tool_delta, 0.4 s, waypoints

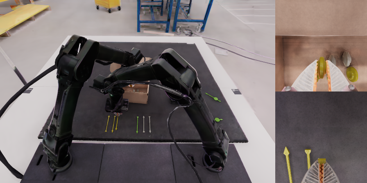R -94 595 457, -4 99 12, 100 4 -4, 2. L -36 569 647, 7 94 34, 99 -3 -12, 9. Camera 629, 0 69 72, 100 0 0

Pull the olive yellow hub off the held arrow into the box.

R497507514495500500498 L484490514504495500491
